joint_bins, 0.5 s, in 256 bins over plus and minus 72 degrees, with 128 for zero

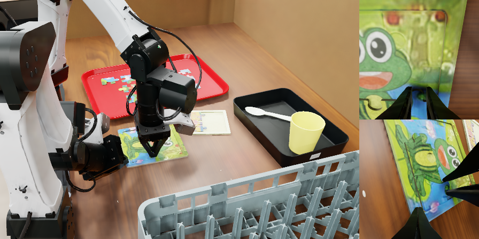R joints 74 88 11 32 31 -21, 155 0 18, 64 45 -62, 76 -31 57, 0. L joints -44 109 65 -46 0 -44, 226 18 15, -1 0 -100, -1 -100 0, 16. Camera 101 -631 570, 23 78 -58, 96 -28 0

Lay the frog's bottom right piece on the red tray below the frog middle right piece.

128 128 128 128 128 128 0 128 116 127 128 127 128 19
